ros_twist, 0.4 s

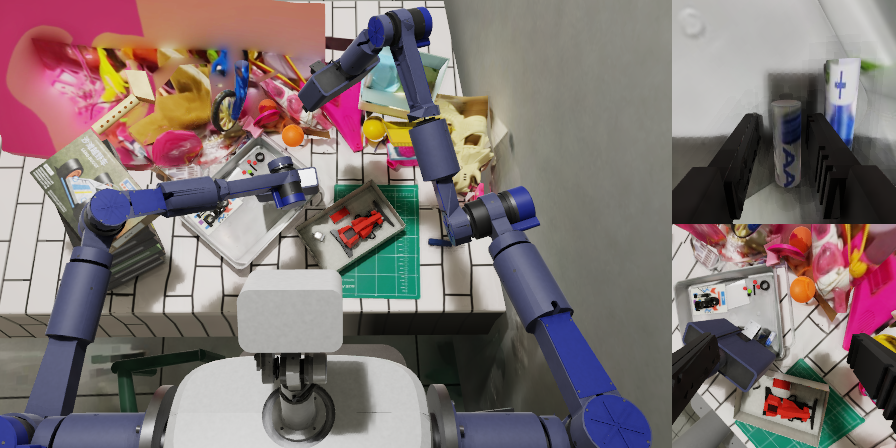R 662 -14 308, 10 37 -92, 66 -72 -22, 66. L 552 70 22, 13 2 -99, 17 -99 0, 23. Camera 78 -44 1317, 29 0 -96, 0 -100 0

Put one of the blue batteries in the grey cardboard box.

right_twist: {linear: {x: 0.000, y: 0.000, z: 0.000}, angular: {x: 0.00, y: 0.00, z: 0.00}}
right_gripper: {position: 0.066}
left_twist: {linear: {x: 0.001, y: 0.000, z: -0.003}, angular: {x: 0.00, y: 0.00, z: 0.02}}
left_gripper: {position: 0.002}
